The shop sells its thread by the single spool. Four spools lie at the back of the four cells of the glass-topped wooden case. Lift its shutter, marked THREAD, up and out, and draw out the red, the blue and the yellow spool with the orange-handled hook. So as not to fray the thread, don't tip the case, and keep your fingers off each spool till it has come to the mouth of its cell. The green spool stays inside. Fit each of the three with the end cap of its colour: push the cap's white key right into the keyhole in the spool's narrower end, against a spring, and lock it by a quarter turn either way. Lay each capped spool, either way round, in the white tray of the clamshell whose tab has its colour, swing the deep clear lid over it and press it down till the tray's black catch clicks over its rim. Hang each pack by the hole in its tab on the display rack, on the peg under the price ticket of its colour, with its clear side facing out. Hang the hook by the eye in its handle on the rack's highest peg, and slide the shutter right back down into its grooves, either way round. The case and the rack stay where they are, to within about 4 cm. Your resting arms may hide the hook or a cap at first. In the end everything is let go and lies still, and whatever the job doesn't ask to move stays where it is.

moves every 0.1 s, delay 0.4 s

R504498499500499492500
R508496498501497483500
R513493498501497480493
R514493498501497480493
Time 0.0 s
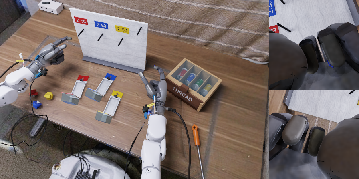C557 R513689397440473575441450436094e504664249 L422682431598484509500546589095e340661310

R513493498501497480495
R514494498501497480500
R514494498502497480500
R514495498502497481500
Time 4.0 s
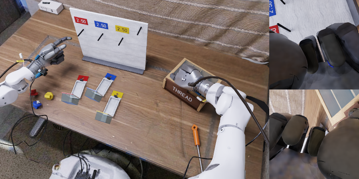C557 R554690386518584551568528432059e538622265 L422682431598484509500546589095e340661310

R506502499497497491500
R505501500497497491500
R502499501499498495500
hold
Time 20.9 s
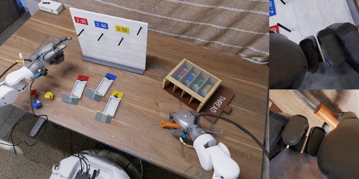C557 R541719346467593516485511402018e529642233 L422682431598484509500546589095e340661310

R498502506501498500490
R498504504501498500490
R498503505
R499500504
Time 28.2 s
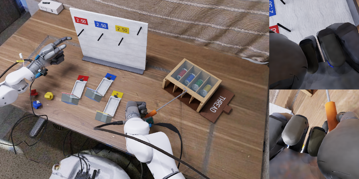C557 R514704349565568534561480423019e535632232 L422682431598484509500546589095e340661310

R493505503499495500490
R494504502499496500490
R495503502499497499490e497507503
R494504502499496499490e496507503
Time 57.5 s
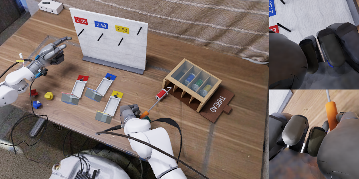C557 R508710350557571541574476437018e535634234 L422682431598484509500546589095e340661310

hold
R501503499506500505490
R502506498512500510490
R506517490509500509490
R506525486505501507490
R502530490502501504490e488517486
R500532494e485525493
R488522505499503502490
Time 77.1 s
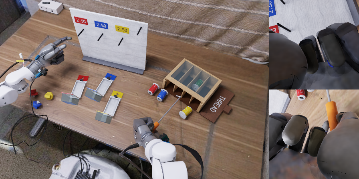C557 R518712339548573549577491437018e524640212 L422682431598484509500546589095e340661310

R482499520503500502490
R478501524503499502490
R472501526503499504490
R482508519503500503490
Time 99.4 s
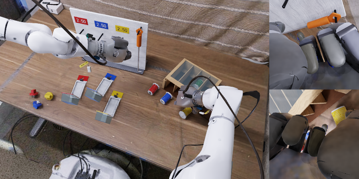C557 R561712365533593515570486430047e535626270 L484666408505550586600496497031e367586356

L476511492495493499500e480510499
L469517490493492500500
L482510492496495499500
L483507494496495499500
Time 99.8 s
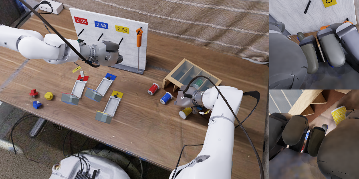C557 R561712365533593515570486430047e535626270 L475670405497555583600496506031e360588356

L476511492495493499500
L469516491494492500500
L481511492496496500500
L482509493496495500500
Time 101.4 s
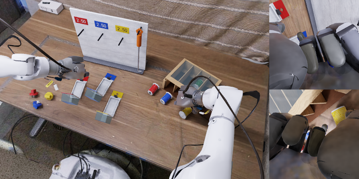C557 R561712365533593515570486430047e535626270 L435690394471574560590501543031e334598348

L476511493495493499500
L468516491494491500500
L482509494497495500500
L481510494496495499500
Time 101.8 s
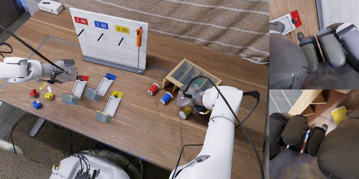C557 R561712365533593515570486430047e535626270 L425695392466578553586504551031e328600344

L475511494495493499500
L470514493495492500500
L482509494497495500500
L486507495497496499500
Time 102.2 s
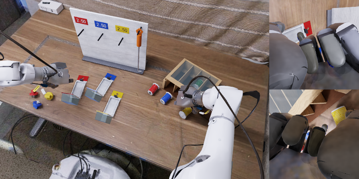C557 R561712365533593515570486430047e535626270 L416700389462581545581507558031e322602340

L487507496497496499500
L485507497497496500500
L489505497498497500500
L491504499498497500500
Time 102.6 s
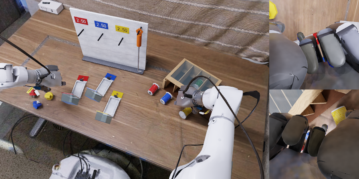C557 R561712365533593515570486430047e535626270 L406704386458583537576510564031e318603336

L494503498
L494502499499498499500
L494503499
L495503499499498500500
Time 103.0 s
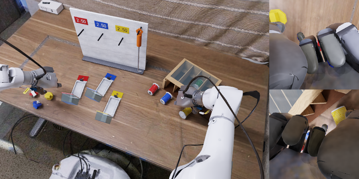C557 R561712365533593515570486430047e535626270 L401707385457585531573512568031e315603333

L495502499
L497500500
hold
L502499501
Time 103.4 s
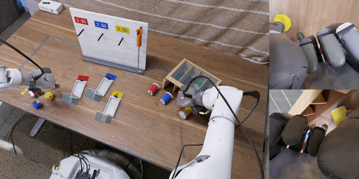C557 R561712365533593515570486430047e535626270 L398708384456585529571513569031e314604332

L502499501
L502499501
L501499501
hold
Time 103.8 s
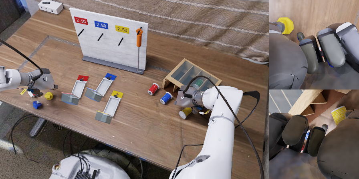C557 R561712365533593515570486430047e535626270 L397709383456585528570514570031e313604331

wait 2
L500499501500507500500
L500499501500514500500
L496498504500516500507
L495498504500517500507
L495498505501517501507
L495498505501516501505
L496497505501516500505
L496497505501517500500
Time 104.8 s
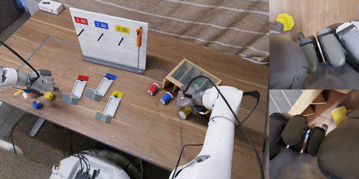C557 R561712365533593515570486430047e535626270 L398709382463586536583513553035e311602329

L496498505501517501500
L496498505501517501500
L497497504500517500500
L497498505500516500500
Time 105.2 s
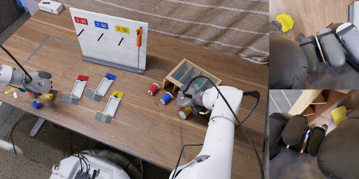C557 R561712365533593515570486430047e535626270 L397709382474586544594513530041e310600328

L497498505501516501500e509490511
L498498504501517501500e510489511
L497498503500510501500
L497499504
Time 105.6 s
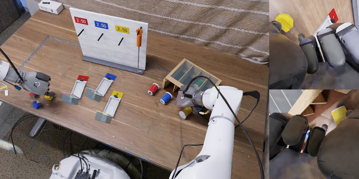C557 R561712365533593515570486430047e535626270 L397708382486586550599513504042e311598330

L498500502
hold
hold
hold
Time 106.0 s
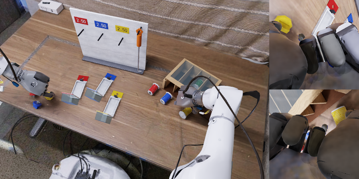C557 R561712365533593515570486430047e535626270 L396708383495585552598514487042e314595333

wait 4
R500508499500502500500 L500508500
R500514498500503500500 L500514500500501500500
R499517496499503500500 L498518498
R499513496499503500500 L498514497
R499510498 L499512497
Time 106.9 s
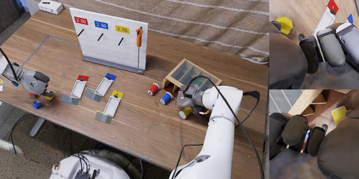C557 R561712365533593515570486430047e535626270 L396708383495585552598514487042e314595333

R500509499 L500510498
R500510499 L499510498
R499509499 L499510498
R499509499 L499510498
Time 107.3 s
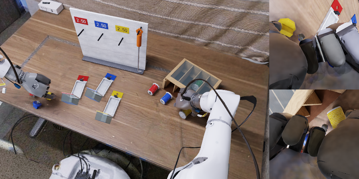C557 R561717365534593513567486427047e534628270 L396713384495585552598514486042e316597335

R499509499 L499509498
R499506498500500500460 L499506498500501500460
R499503499500500500460 L500503499500501500460
R500501499500500500474e502496500 L499503498500500500482e503497502
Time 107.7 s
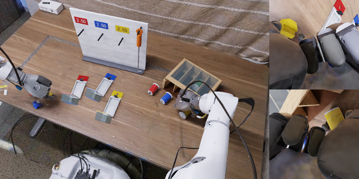C557 R561720365534593513567486427047e533629271 L396716384495585552598514486042e317598336

R500501498500500500474 L498504497
R503501497499500499474 L498503496
R503501498 L498503497
L499502498
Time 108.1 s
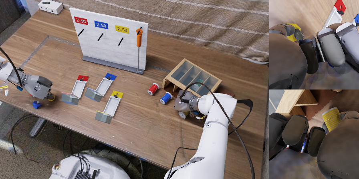C557 R560721365534593514567487427029e532630271 L396717384496585553598513486000e317598336

hold
hold
hold
L501499501
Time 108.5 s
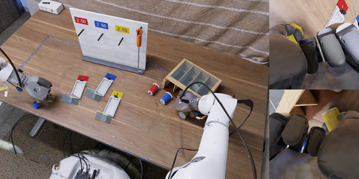C557 R561721365534593514567486427029e533629271 L396718383496585552598514486000e318598337

L501499501
hold
hold
hold
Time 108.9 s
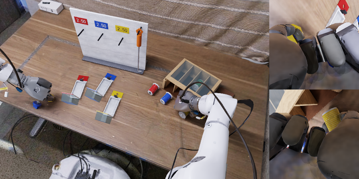C557 R561721365534593513567486427029e533629271 L396718383496585552598514486000e318598336

hold
L500491500500500500524
L500483500500500500524
L501477501500500500535
L501476501500500500524
L502485501500500500511
L502494501
hold
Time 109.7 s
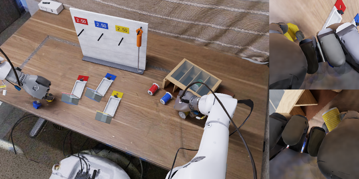C557 R561721365534593513567486427029e533629271 L395714383495585552598514486026e317596336

hold
hold
L501499498503508499500
L501499497505516498500
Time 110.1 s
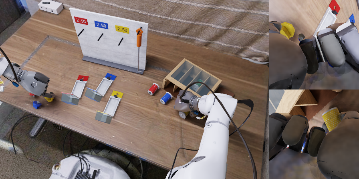C557 R561721365534593513567486427029e533629271 L396709383495585552598514486043e315594334

L500499495505518497500
L499500497505518497500
L498501498505517498500
L498501498505517498500
L498501496505518498500
L498502496505518498500
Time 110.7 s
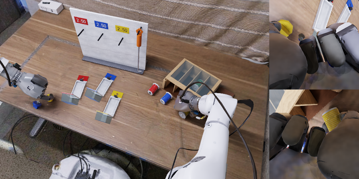C557 R561721365534593513567486427029e533629271 L397708381511582557593513465043e315594334

L498503497503510499500
L497503499
L498503499e502497502
L498502499e502497502
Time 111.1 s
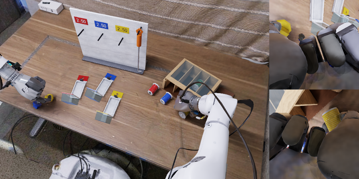C557 R561721365534593513567486427029e533629271 L397708381529576558581514442043e315594334

L498501501
L498501502
hold
hold
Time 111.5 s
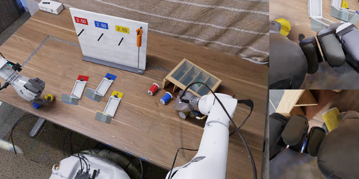C557 R561721365534593513567486427029e533629271 L397708380533575558577514438043e316594335

hold
hold
hold
hold
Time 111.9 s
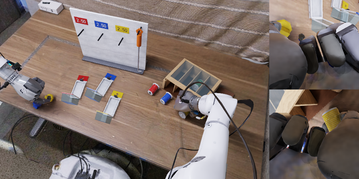C557 R561721365534593513567486427029e533629271 L396708380532575558577514438043e316594335

hold
L500507500
L500514500
L499517499499501501500
L499513498
L500510499
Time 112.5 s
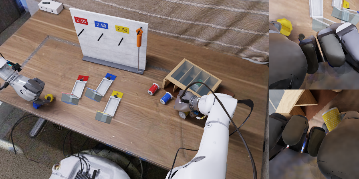C557 R561721365534593513567486427029e533629271 L396709380532575558577514438043e316594335

L499509499
L499509500
L500509500
L500509499
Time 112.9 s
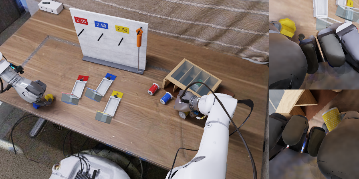C557 R561721365534593513567486427029e533629271 L396714380533575557577514437043e318596337

L500508499
L500505499500500500460
L500502500500500500460
L500501500500500500480
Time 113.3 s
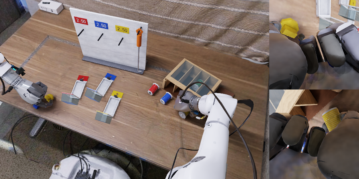C557 R561721365534593513567486427029e533629271 L396717380533575557577514437043e320597338

L499501500500500500480
L500501499500500500480
hold
hold
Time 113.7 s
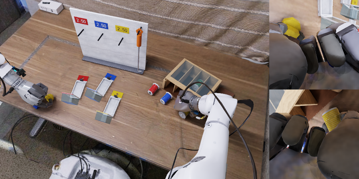C557 R561721365534593513567486427029e533629270 L396718380533575557577514437024e320597338

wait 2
R498487500 L500486499
R496474500501499500490 L500472499
R486470505506496499490 L509462503498496500490
R477473508510493498490 L516460505495493500490
R472482504509492498490 L517462504495493500490
R471486502509493497490 L517462505496493501490
R468485504511492497490 L519462504494492502490
R465485503511491497490 L520461504494492501490
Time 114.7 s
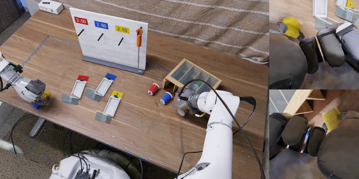C557 R557713365534592518569489428029e535628265 L397710379529578555579513440024e317594336

R479491500506495499490 L513475505498496500490
R479490501507494499490 L513477504497495501490
R473485505510493498490 L516474501494492502490
R464483505511491497490 L520466505494491502490
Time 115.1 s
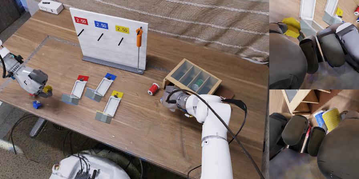C557 R544708367535587534576496435029e537629253 L403696379520584550586509450024e319588337

R477490502506494498490 L511478506497495501490
R478490502507495499490 L511481506497495501490
R473484506510493498490 L514479503494492502490
R464483505511491497490 L519472505494491502490
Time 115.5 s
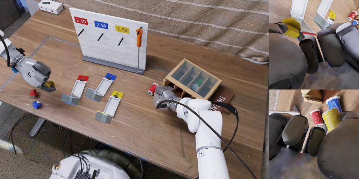C557 R534704368533582547581501441029e538629246 L409687379513589545591507458024e322583340

R477490502506495498490 L512481506497494501490
R477489502507495499490 L511484506497494501490
R472484506510493498490 L514482503494492502490
R464482506511491498490 L518477504494491502490
